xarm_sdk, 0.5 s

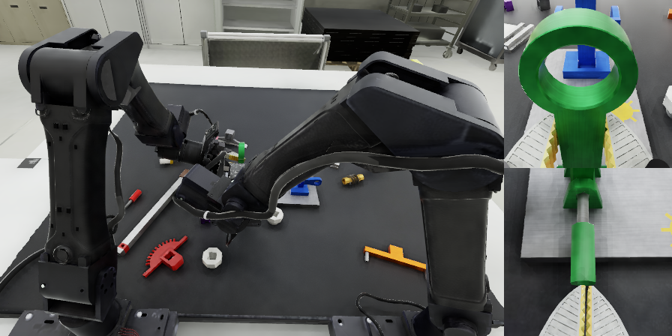R 261 61 45, 72 -1 -70, -1 -100 1, 0. L 360 63 91, 2 -97 -26, -100 -2 -1, 22. Camera -155 38 522, 76 -1 -65, 2 -100 4
right.set_servo_cartesian([261.1, 61.1, 45.3, 179.0, -45.8, 0.3])
right.set_gripper_position(0)
left.set_servo_cartesian([359.7, 63.5, 90.5, -177.1, -75.0, -91.5])
left.set_gripper_position(211)

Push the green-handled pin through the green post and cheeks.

right.set_servo_cartesian([256.4, 60.3, 35.9, 179.1, -53.3, 0.4])
left.set_gripper_position(197)
